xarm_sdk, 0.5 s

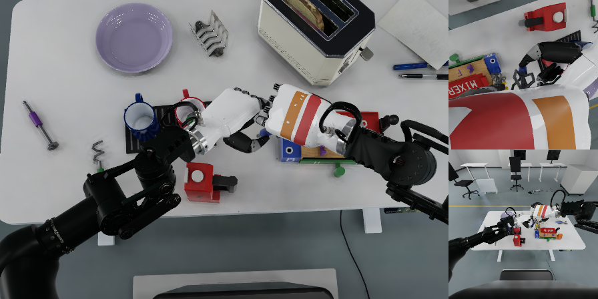R 414 -69 313, 13 21 -97, 28 93 24, 47, tips -52 99 198, -57 165 213, -55 106 159, -75 108 152, -96 111 146. L 423 -59 244, -25 -86 -45, 94 -33 12, 15, tips 35 117 187, 39 166 195, 42 129 142, 58 138 132, 77 146 123. Camera 166 35 1075, 26 -1 -97, -3 -100 0
right.set_servo_cartesian([413.7, -69.3, 313.3, 166.1, 3.4, 162.4])
right.set_gripper_position(411)
right.move_thumb(-51.5, 99.4, 197.5)
right.move_index(-57.2, 164.9, 213.1)
right.move_middle(-54.6, 106.4, 158.7)
right.move_ring(-75.1, 107.8, 151.8)
right.move_little(-95.5, 111.3, 145.9)
left.set_servo_cartesian([423.1, -59.0, 243.7, 165.5, 62.2, 57.6])
left.set_gripper_position(123)
left.move_thumb(34.7, 117.5, 187.4)
left.move_index(39.0, 166.4, 195.5)
left.move_middle(42.3, 128.9, 142.0)
left.move_ring(57.5, 138.0, 132.0)
left.move_little(77.0, 145.7, 123.0)

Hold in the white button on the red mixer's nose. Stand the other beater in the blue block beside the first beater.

right.set_servo_cartesian([414.7, -66.6, 301.3, 166.6, 3.5, 162.8])
right.set_gripper_position(131)
right.move_thumb(-50.6, 105.2, 196.1)
right.move_index(-57.1, 157.6, 213.2)
left.set_servo_cartesian([423.1, -59.0, 243.8, 165.4, 62.2, 57.6])
left.set_gripper_position(0)
left.move_thumb(34.7, 117.0, 187.5)
left.move_index(39.0, 166.5, 195.5)
left.move_ring(57.5, 137.9, 131.9)
